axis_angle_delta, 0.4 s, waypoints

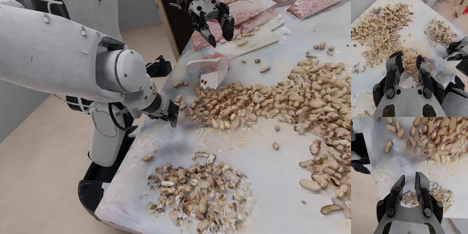R 260 -185 86, 3 42 -91, 100 -7 0, 26. L 410 -57 227, 42 -62 -67, -83 -56 0, 33. Camera 507 -574 476, -39 65 -65, 92 24 -31

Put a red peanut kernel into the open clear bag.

right position: -3.2 4.8 -0.1; rotation: -0.98 0.17 -0.11 3.7; gripper: 2.6
left position: 1.8 3.7 2.2; rotation: -0.29 -0.20 0.94 2.1; gripper: 3.4
